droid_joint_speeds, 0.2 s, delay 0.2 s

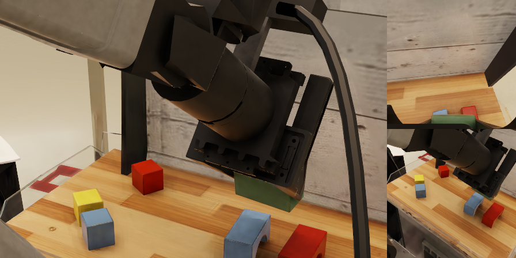R joints -11 60 30 -8 -2 -3, 291 -52 88, 78 -12 -62, -13 -99 2, 57. Camera -205 -241 390, 80 43 -42, 48 -88 0

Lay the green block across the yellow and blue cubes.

[0.79, 0.27, 0.24, -0.32, 0.74, 0.84, 0.79]
